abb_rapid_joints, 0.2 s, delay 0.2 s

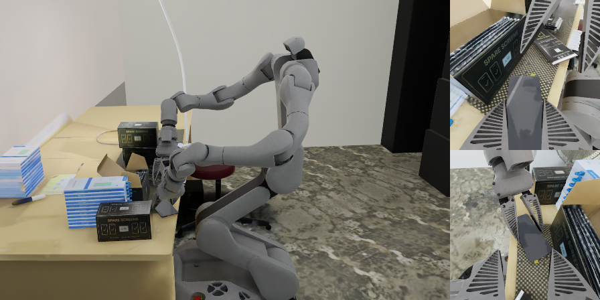R joints -37 -25 -56 -92 10 -47 59, 262 122 78, 3 64 -77, 100 -5 0, 95. L joints 67 59 26 -95 -20 29 -57, 277 209 19, 27 -59 -76, -91 -41 0, 69. Base. Camera 140 1793 823, -7 -94 -34, -100 7 0
T_ROB_R: MoveAbsJ [-37.0,-25.2,-55.6,-91.8,9.9,-46.7,58.6], vmax, fine, tool0;
T_ROB_R: g_MoveTo 94.9;
T_ROB_L: MoveAbsJ [67.4,58.9,26.0,-95.3,-19.6,28.5,-57.4], vmax, fine, tool0;
T_ROB_L: g_MoveTo 69.0;
Set_base [0.0,0.0,0.0];

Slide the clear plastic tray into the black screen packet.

T_ROB_R: g_MoveTo 96.2;
T_ROB_L: MoveAbsJ [67.4,58.9,26.1,-95.3,-19.5,28.3,-57.4], vmax, fine, tool0;
T_ROB_L: g_MoveTo 64.0;
Set_base [0.0,0.0,0.1];
